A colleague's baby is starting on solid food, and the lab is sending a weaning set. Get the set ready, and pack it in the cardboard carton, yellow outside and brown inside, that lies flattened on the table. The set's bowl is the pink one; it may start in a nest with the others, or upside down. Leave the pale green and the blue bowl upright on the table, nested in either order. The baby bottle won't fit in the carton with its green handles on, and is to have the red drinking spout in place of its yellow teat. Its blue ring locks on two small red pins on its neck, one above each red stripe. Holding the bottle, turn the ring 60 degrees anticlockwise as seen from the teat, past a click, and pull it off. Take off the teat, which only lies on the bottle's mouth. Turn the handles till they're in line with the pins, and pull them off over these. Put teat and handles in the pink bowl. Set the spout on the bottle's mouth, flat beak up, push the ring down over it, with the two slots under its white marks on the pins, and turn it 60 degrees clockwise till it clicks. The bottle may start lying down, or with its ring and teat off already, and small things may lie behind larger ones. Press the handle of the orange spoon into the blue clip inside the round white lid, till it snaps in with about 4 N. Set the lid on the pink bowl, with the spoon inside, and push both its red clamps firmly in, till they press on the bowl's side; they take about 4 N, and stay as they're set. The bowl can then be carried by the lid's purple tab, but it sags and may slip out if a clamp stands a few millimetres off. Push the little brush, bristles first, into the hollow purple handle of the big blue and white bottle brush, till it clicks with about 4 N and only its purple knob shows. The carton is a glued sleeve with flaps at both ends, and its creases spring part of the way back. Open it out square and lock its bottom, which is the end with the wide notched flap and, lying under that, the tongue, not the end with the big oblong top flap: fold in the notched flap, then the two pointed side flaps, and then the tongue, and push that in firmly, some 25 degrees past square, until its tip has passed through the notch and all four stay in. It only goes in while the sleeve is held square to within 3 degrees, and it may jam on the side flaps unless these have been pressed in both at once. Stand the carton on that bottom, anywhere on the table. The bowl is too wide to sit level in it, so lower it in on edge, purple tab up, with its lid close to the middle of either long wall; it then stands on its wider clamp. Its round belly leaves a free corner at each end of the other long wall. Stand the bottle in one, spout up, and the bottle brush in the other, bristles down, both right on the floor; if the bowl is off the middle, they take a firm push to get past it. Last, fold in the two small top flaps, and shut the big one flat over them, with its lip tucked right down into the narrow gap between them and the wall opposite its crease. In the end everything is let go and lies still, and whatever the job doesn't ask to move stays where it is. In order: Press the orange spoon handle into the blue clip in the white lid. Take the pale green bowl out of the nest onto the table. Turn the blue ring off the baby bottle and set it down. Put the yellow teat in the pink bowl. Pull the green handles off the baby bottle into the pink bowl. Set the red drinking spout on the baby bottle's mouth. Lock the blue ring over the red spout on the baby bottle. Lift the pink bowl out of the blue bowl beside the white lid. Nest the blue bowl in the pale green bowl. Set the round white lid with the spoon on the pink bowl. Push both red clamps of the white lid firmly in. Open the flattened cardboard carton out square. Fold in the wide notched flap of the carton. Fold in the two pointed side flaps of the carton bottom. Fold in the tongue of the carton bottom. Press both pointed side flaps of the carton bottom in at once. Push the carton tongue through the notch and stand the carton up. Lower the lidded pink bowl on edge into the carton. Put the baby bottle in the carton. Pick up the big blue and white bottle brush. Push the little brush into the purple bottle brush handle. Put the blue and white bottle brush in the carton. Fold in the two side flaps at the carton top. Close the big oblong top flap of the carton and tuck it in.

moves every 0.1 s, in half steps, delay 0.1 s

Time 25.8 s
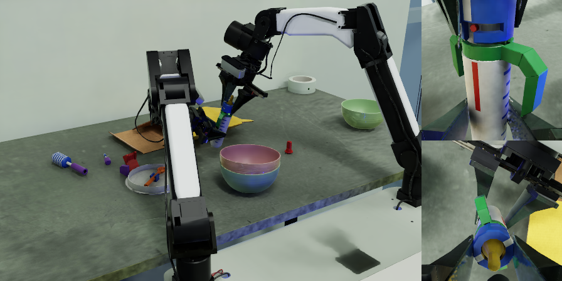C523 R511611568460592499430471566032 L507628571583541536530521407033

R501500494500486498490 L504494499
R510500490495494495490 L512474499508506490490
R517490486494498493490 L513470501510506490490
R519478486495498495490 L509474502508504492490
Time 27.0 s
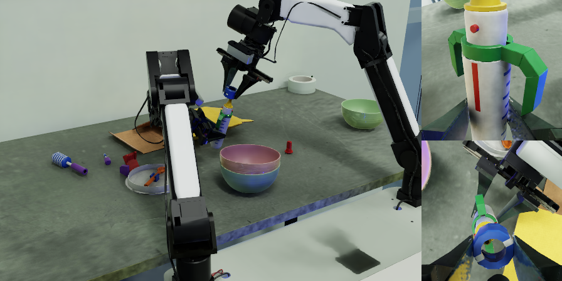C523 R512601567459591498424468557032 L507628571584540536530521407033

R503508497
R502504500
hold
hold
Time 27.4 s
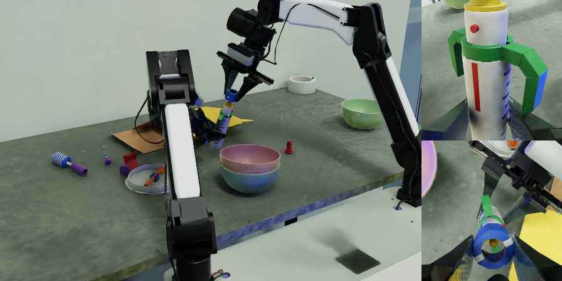C523 R513603567461592496424470558032 L507628571584540536530521407033

hold
R516472500500506498490
R533446503498514498490
R568468528495542495490
R593502551492566492490
R590540572490580490490
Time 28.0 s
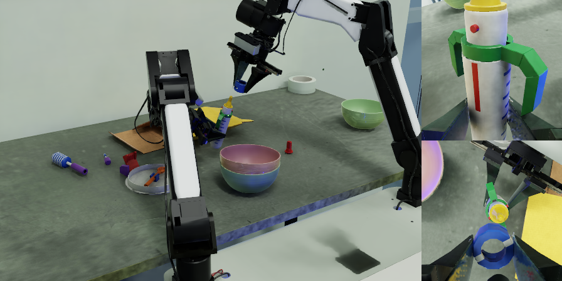C523 R521597569463593499434475571032 L507628571584540536530521407033

R572560578489582494490
R559576581487582499490
R551582585488582501490
R546586586490580502490
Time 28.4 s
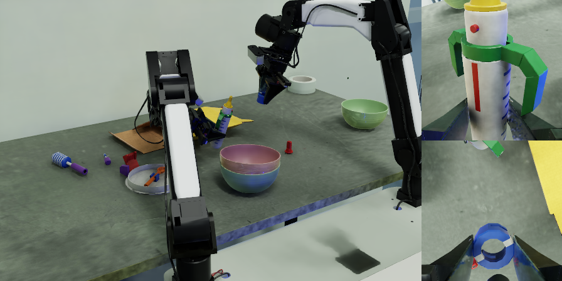C523 R536611582470595506477487596032 L507628571584540536530521407033

R544590587490578502490
R548588590490578502490
R551584591492580500490
R557574594496582499490
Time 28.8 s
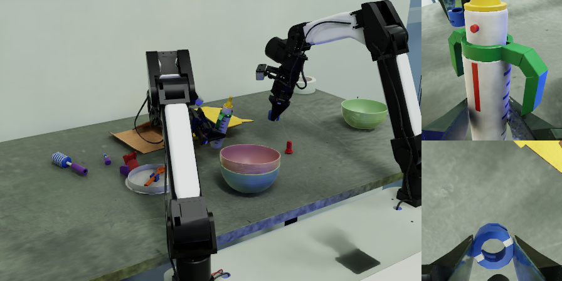C523 R546629597475596511527496596032 L507628571584540536530521407033

R563566593497584497490
R552560577499566496490
R537560557502548498490
R515544531504524499490
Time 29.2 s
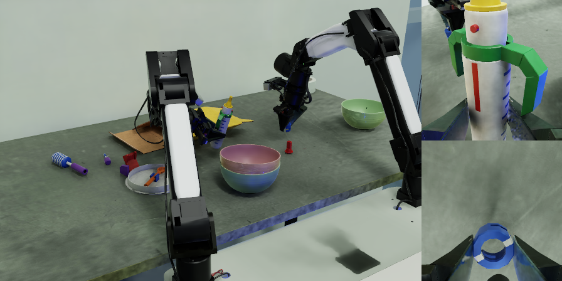C523 R557643611484597516567499574032 L507628571584540536530521407033

R506530517504510499490
R500512510
R502506508
R502502508503500497516
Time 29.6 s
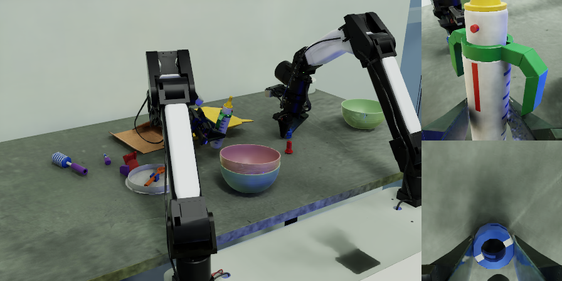C523 R558648613485597517573499569032 L507628571584540536530521407033

R502500508503500497516
R503498505503500497513
R503498505
R503500503
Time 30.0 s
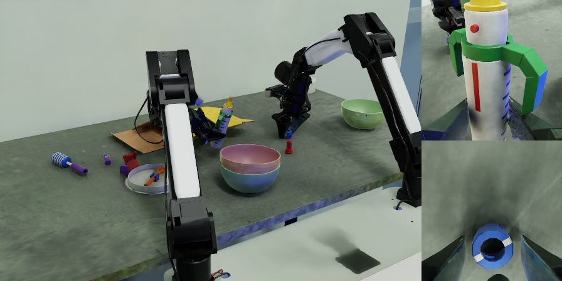C523 R558648614486597517573499569047 L507628571584540536530521407033

R501500504
hold
hold
hold
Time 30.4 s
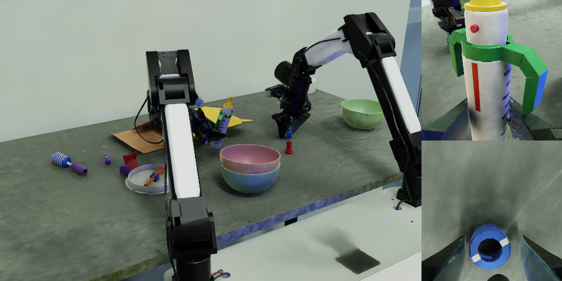C523 R558648614486597518573497569047 L507628571584540536530521407033

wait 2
R503470493
R505440487
R488416466503490503482
R470410447501480506482
R447420428499468506490
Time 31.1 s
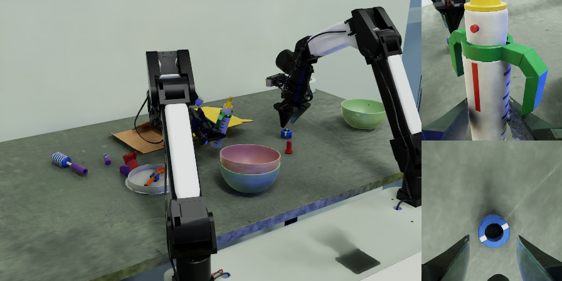C523 R557637611484597520570497571035 L507628571584540536530521407033

R437430420500460508500
R433432417503452512500
R435428418505450515500
R435428418507448515500
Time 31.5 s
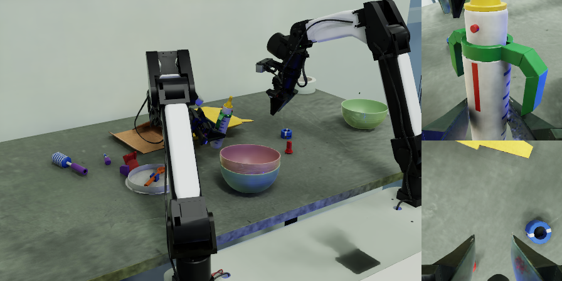C523 R545623597474595517549498587029 L507628571584540536530521407033

R435430418510446516500
R433430418512448516500
R431426419514452515500
R433428417514460515500
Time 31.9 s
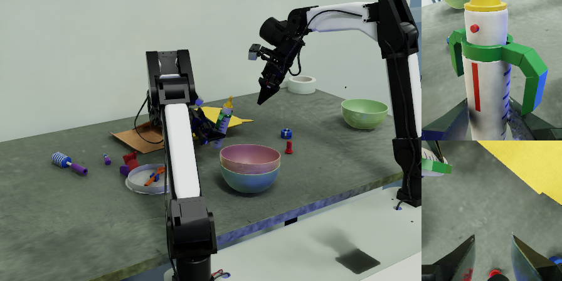C523 R532609583459591513518494598029 L507628571584540536530521407033

R434430416514464515500
R445440428511472512500
R454448438508478510500
R478470466503490505500
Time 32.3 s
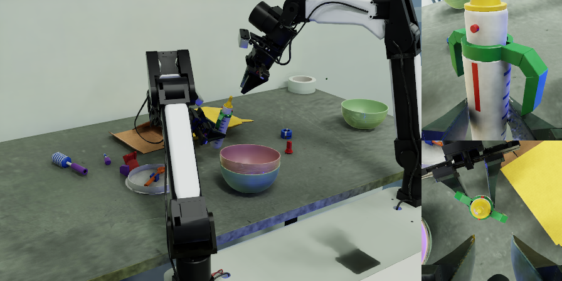C523 R519597568449585510497486599029 L507628571584540536530521407033

R495486487
R504496499
R504496499
R504496499
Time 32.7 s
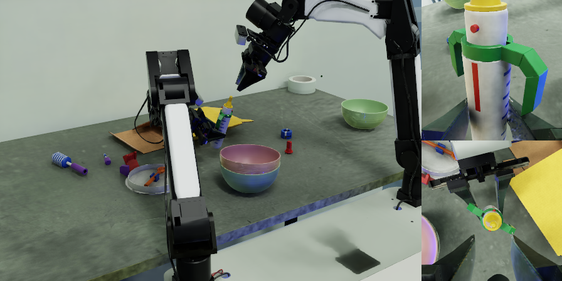C523 R517595565447584510494485599029 L507628571584540536530521407033

R504496499
hold
hold
hold
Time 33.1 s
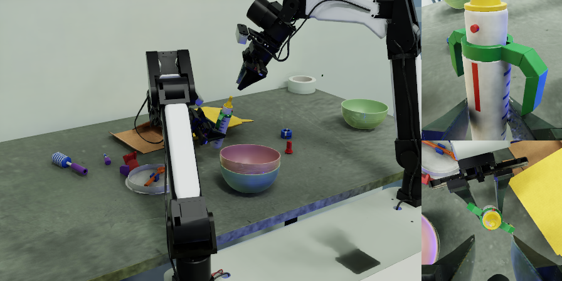C523 R517595565447584510494485599029 L507628571584540536530521407033

R484522501
R470542503498498502500
R460550505
R462546504
R474524502498498502470
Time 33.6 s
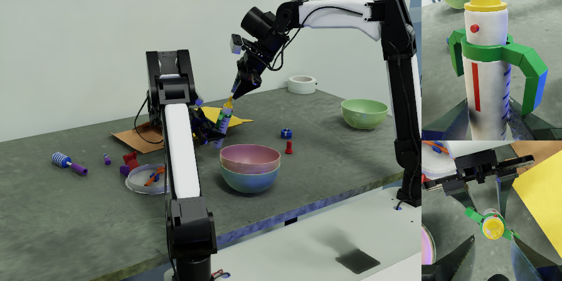C523 R513602566447584509494486599029 L507628571584540536530521407033

R486510501498500502470
R494500499500500502484
R493500497500498502493
R495500497500498502493
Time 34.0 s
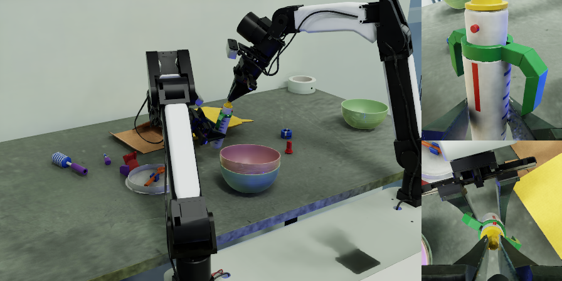C523 R512604567447584509494486599007 L507628571584540536530521407033

R495500497500498502493
R495500497
R495500497
R497500497
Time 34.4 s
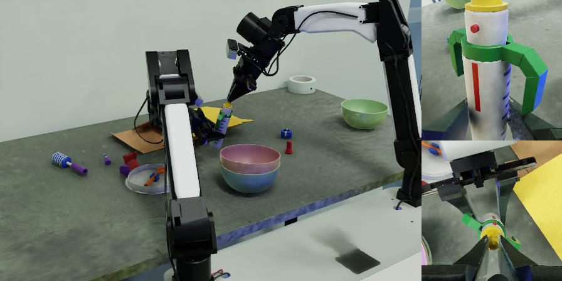C523 R511604567447584509494486599007 L507628571584540537531521407033

R497500497
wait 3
R511472485498498498493
R523444473495498497493
R540468430488498490493
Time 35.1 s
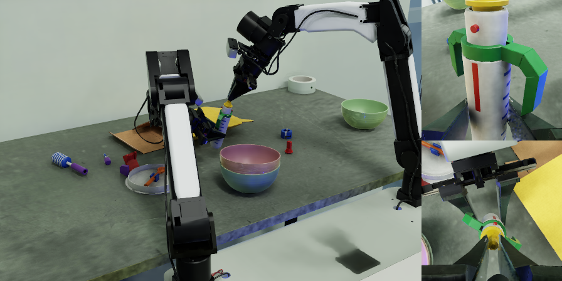C523 R512601565446584508493486599007 L507628571584540536530521407033

R555514398482498483493 L496500501
R541568391471518472493 L496502501
R519586400468538464493 L496502501
R515598417466548456493 L496502501
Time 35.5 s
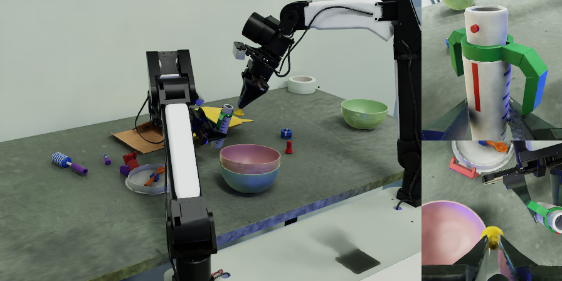C523 R517604545455589496493501600007 L508628571584540536530521407033

R525602427465550452493
R524600460476538466493
R517594482487522480493
R505586503498512492493
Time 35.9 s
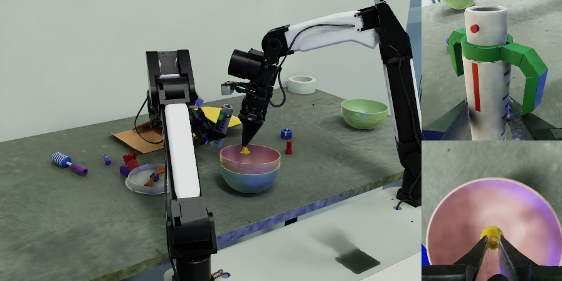C523 R520623531475596485518519596007 L507628571584540536530521407033

R500580508503506497493
R498548511504504499493
R499518513504504499493
R501500512504504499514
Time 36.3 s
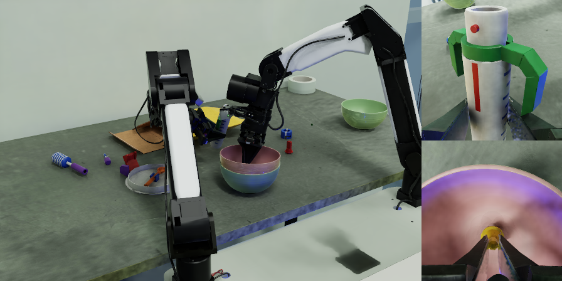C523 R520636530477596485521520596007 L507628571584540536530521407033

R505502511503504497514
R506502511503504497511
R506502511503504497500
R504502509
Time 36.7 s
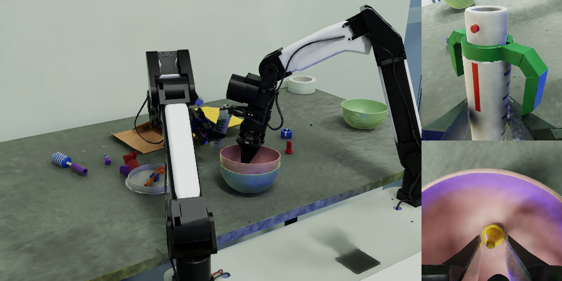C523 R520636530476596485521520596020 L507628571584540536530521407033

R506502507
R505500503
hold
hold
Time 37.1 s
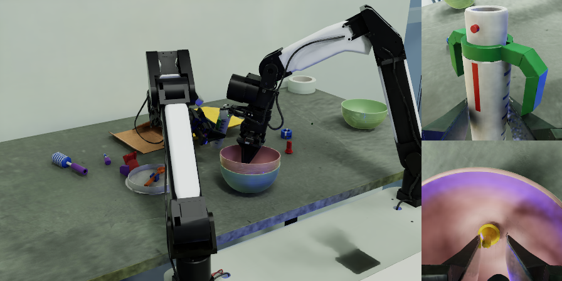C523 R521636531477596486522519596020 L507628571584540536530521407033

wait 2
R500466500
R500432500
R509406514509482504500
R522404526518464506500
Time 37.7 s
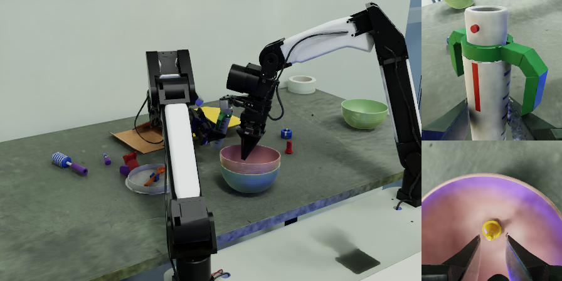C523 R520627532476596487521518596020 L507628571584540536530521407033

R532426542530442508509
R532446550537430510509
R518460555539422508505
R505464558540420506500
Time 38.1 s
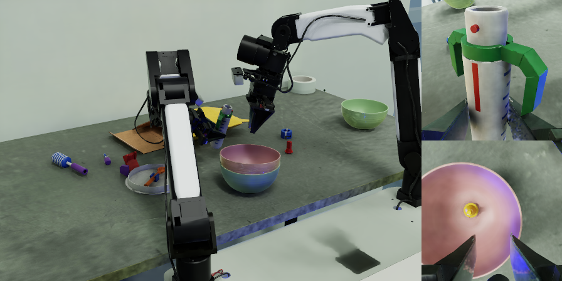C523 R525614540473596496487500599028 L507628571584540536530521407033

R487466564539420502500
R477466571538420498500
R465470583537420492500
R461472591536420488500
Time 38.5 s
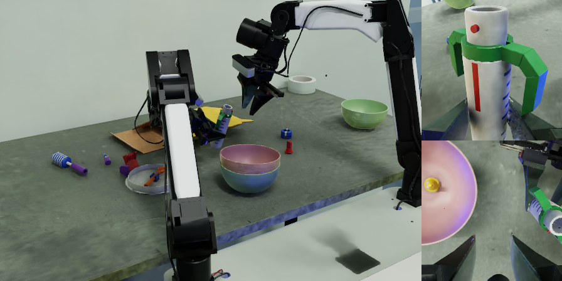C523 R522606554471595507443477579028 L507628571584540536530521407033

R468480589529428483500
R477484581525436482500
R493496543511460485500
R502506510502480491500
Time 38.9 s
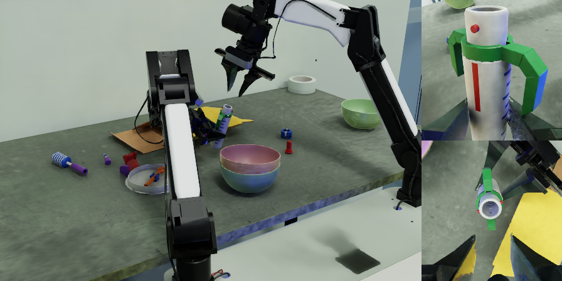C523 R515601572474595514416470546028 L507628571584540536530521407033

R503508493497492497500
R499506494
R497504495
R495502495
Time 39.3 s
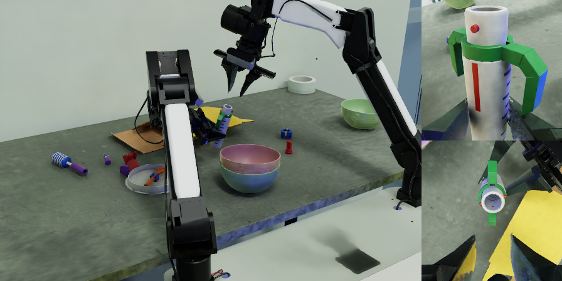C523 R516601573476596513413473541028 L507628571584540536530521407033

R497502495
R497502497
hold
hold
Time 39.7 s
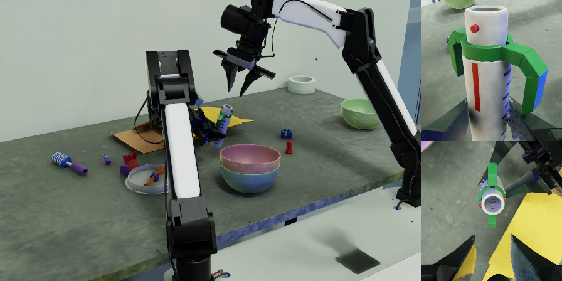C523 R515601572475596512413472541028 L507628571584540536530521407033

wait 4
R494520501501500496500
R491540504503502493500
R488552509505502493500
R488550513503504497500
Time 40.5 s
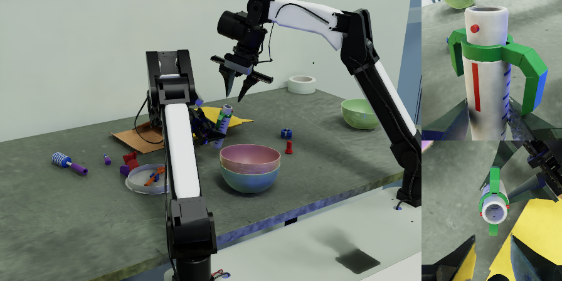C523 R514606572478597512412475540028 L507628571584540536530521407033

R488544513
R488540513
R492522512502502502471
R498508509502502500471
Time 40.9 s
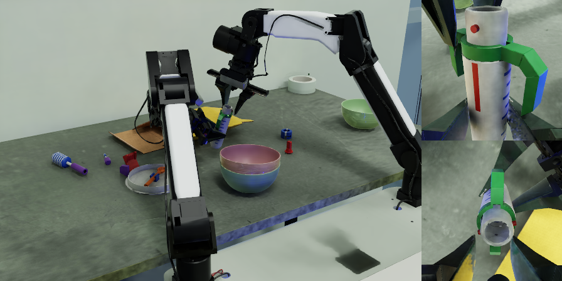C523 R512614573478597513412475540022 L507628571584540536530521407033

R503502503502502498484
R502502502502502498491
R502502502502502500491
R502502502500502500491
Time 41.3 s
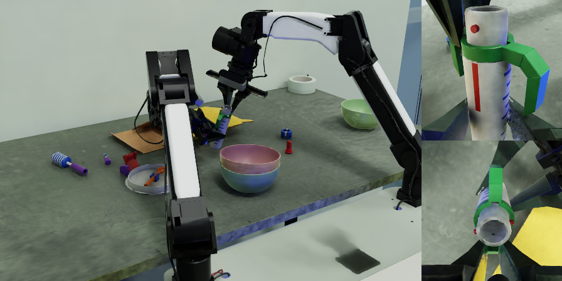C523 R512615574478597513412475540009 L507629571584541537530521407033

R508502498496522501491
R512502497491542504491 L502496500
R513504493486566509491 L502496500
R514504489482580512491 L502496500
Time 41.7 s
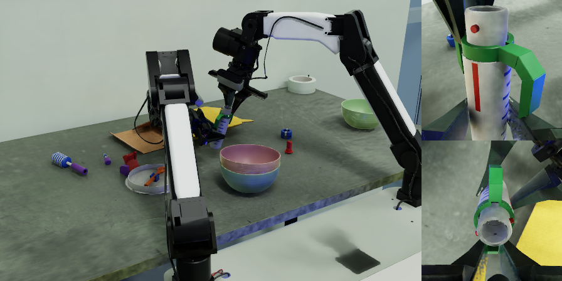C523 R513615573479597513421475555009 L507629571584541537531521407033

R513504487480586513491 L502496500
R511504485480588513491 L502496500
R509504484480588513491
R506504482478588513491
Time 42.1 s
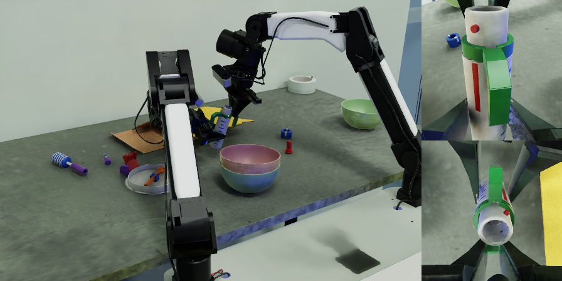C523 R515616571478597514461479590009 L507629571584540536530521407033

R505504485480580511491
R503504487484568510491
R502504491491540506491
R502502498496518501491
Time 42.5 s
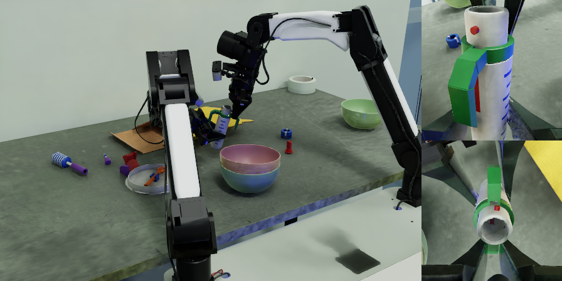C523 R515617567478597513505488599009 L507629571584540536530521407033

hold
hold
hold
hold
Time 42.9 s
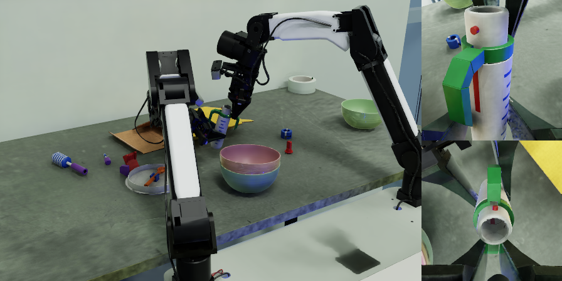C523 R515616567478597513510489599009 L507629571584540536530521407033

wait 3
R502502500500504500491
R502502498500506500491
hold
hold
R507480496
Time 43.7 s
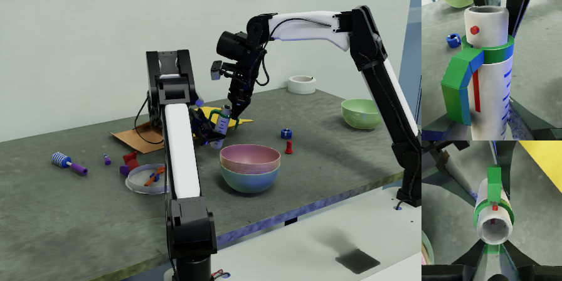C523 R515617567478597514512489599009 L507629571584541537530521407033

R513462495
R511466495
R506478499 L495510503
R500488502 L493512504497498505490
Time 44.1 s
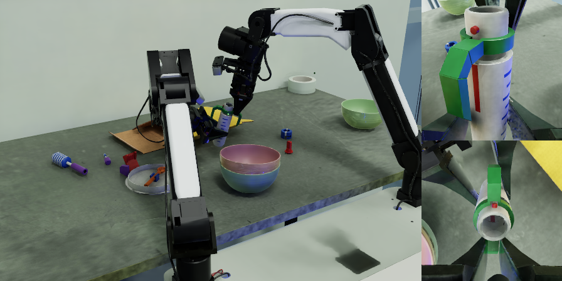C523 R517613566479597513512489599009 L509627571585538535529521407033

R500490502 L493512504497498505490
R500492500 L494514501497498505490
R500492500 L494514501
R500492498 L496510501
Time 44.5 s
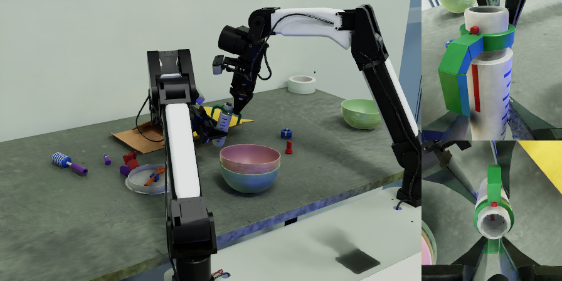C523 R517613567479597514513489599009 L508627571585539536529521407033

R500494498 L498506498
R500494498
hold
hold
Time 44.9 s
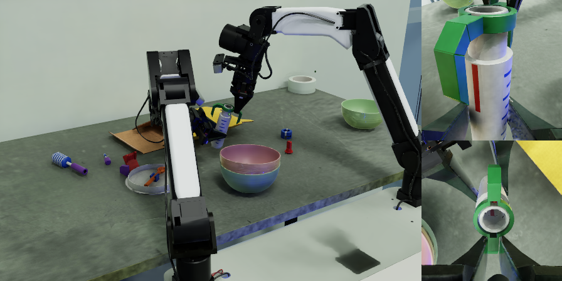C523 R517612567479597514513489599009 L508628571584541536530521407033

hold
R507470496
R516440490
R538424469497494505491
R555424451496488509491
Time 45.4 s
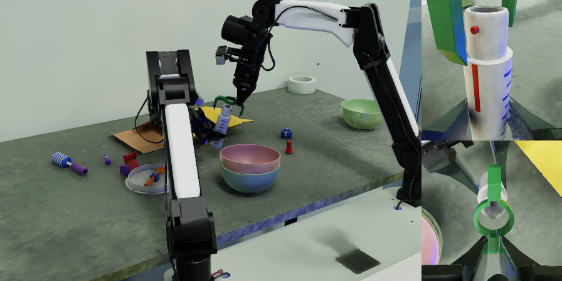C523 R519605565478597513512490599009 L507628571584541536530521407033

R565434432495480513491 L506498499
R567448424496474517491 L506498501
R540498420494476510491 L504498501
R507542419495480503491
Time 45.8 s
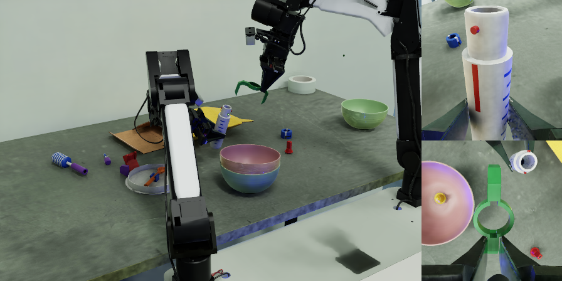C523 R533593551470595506502495600009 L507629571584541536530521407033

R479580423488500484490
R468586427483522471490
R471592441485532469490
R481594449487532468490
